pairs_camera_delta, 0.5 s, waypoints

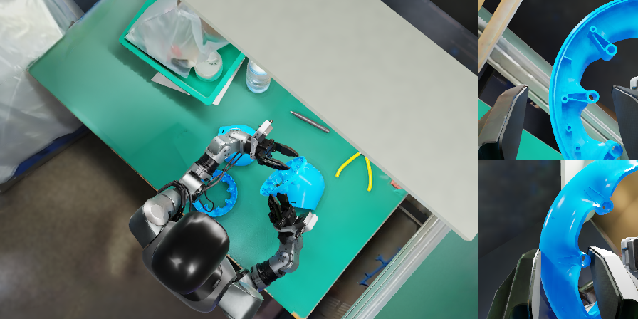R 89 82 910, -30 -82 -49, 51 -57 64, 28. L 136 4 979, 85 34 -40, -52 58 -62, 53. Camera 1171, 0 -14 -99

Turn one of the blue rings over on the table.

R: position x=+0 y=+6 z=+5 rotation rx=-2.1 ry=+3.3 rz=-0.3 grip=-28 | L: position x=-90 y=+1 z=+62 rotation rx=+26.7 ry=-19.4 rz=+6.9 grip=+1
